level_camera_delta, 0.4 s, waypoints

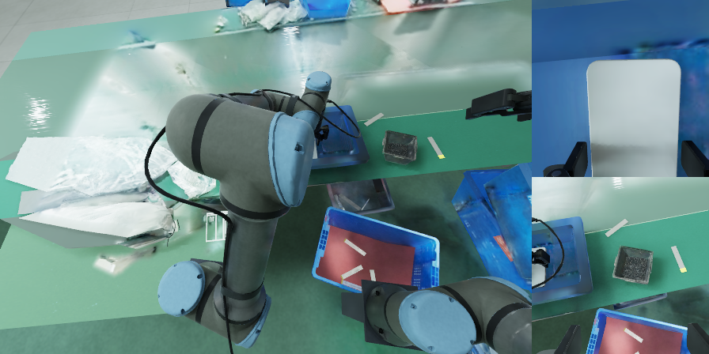R 420 360 303, 5 88 48, 99 1 -10, 88. L 123 778 546, 0 100 -1, 100 0 0, 79. Camera 797, -6 89 45, 100 7 0

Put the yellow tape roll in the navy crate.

L486401492500502500501
